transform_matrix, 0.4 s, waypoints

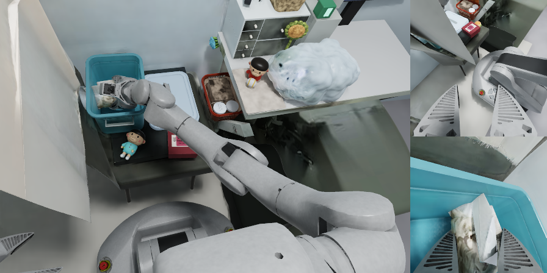R 705 105 65, 59 34 -74, 81 -26 53, 96. L 151 280 315, 28 -42 -87, -84 -54 -1, 84. Camera 37 58 982, 41 -23 -88, -25 -96 14
right matrix: 0.017 0.808 0.588 0.705 0.904 -0.263 0.336 0.105 0.426 0.527 -0.736 0.065; gripper: 0.096
left matrix: 0.466 -0.840 0.276 0.151 -0.729 -0.542 -0.419 0.280 0.502 -0.006 -0.865 0.315; gripper: 0.084

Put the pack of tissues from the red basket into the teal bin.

right matrix: 0.025 0.799 0.601 0.707 0.902 -0.278 0.331 0.105 0.432 0.534 -0.727 0.057; gripper: 0.086
left matrix: 0.470 -0.839 0.274 0.149 -0.730 -0.544 -0.414 0.280 0.496 -0.005 -0.868 0.311
